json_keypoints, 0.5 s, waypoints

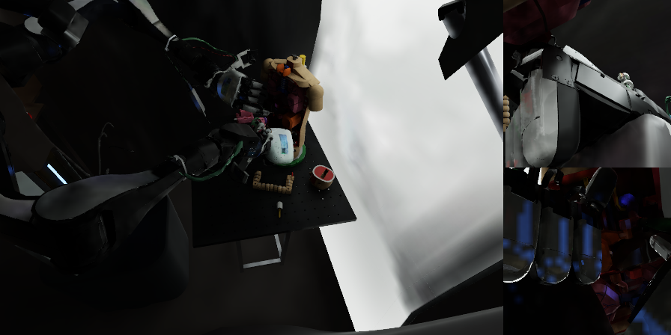R 491 -44 113, 4 98 -18, -96 8 26, 52, tips 50 118 76, 54 42 81, 28 80 14, 41 79 -2, 54 79 -14. L 516 41 162, 40 -38 -83, 10 -89 45, 39, tips 38 -107 75, 39 -41 77, 23 -73 15, 37 -72 0, 52 -72 -12. Camera 352 -564 630, 14 64 -76, 97 -23 -2
{"right": {"points": [486.9, -161.7, 133.8, 525.7, -46.6, 103.3, 456.8, -40.7, 121.9], "thumb": [49.7, 117.8, 76.2], "index": [53.8, 42.4, 81.1], "middle": [27.6, 80.0, 14.3], "ring": [40.7, 78.9, -1.8], "little": [54.1, 78.8, -14.1]}, "left": {"points": [468.2, 86.4, 262.4, 518.8, 14.4, 175.7, 512.8, 66.7, 148.9], "thumb": [38.3, -107.0, 75.1], "index": [38.5, -41.5, 77.3], "middle": [23.3, -72.7, 15.0], "ring": [37.4, -72.3, 0.4], "little": [52.5, -72.2, -12.1]}}

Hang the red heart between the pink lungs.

{"right": {"points": [485.7, -161.6, 133.9, 528.5, -47.1, 102.6, 454.0, -40.0, 122.8], "thumb": [49.8, 117.3, 76.1], "index": [53.8, 43.0, 81.0]}, "left": {"points": [437.5, 95.8, 282.6, 488.5, 20.1, 198.1, 482.2, 77.8, 167.9], "thumb": [38.4, -106.0, 74.9], "index": [38.5, -41.9, 77.2]}}
